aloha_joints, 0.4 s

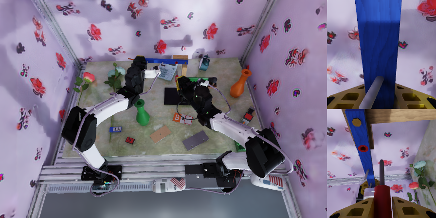R joints 32 72 40 30 3 91, 363 -91 276, 88 48 -4, -5 0 -100, 16. L joints -35 97 68 30 -30 92, 478 87 306, 100 -7 0, 0 5 -100, 20. Camera -188 -22 942, 51 1 -86, -2 -100 -2
[-0.607, 1.701, 1.182, 0.521, -0.517, 1.607, 0.21, 0.566, 1.260, 0.698, 0.523, 0.060, 1.596, 0.18]

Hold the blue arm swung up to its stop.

[-0.607, 1.701, 1.182, 0.521, -0.517, 1.607, 0.16, 0.560, 1.318, 0.773, 0.565, 0.074, 1.591, 0.00]
